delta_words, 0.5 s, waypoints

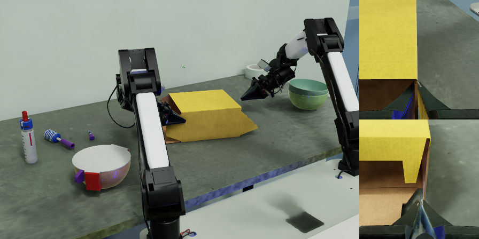R 233 524 1465, -86 48 -18, -20 0 98, 0. L 8 515 1235, 88 43 19, 23 -3 -97, 3. Camera 592, 0 38 92, 100 0 0

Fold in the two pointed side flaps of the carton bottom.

R left 18 down 32 near 5 ccw 1 tipright 1 open 1 L right 0 close 3
